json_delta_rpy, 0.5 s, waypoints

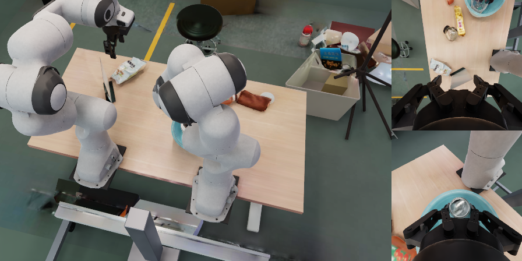R 169 -155 99, -33 -45 -83, -80 60 0, 48. L 331 258 310, 1 1 -100, -100 -3 -1, 85. Camera -536 -319 1303, 50 14 -85, 28 -96 0

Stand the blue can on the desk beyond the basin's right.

{"right": {"position": {"x": 0.3, "y": -0.7, "z": 41.0}, "rotation": {"roll": -0.1, "pitch": 0.0, "yaw": -0.1}, "grip": 0.09}}
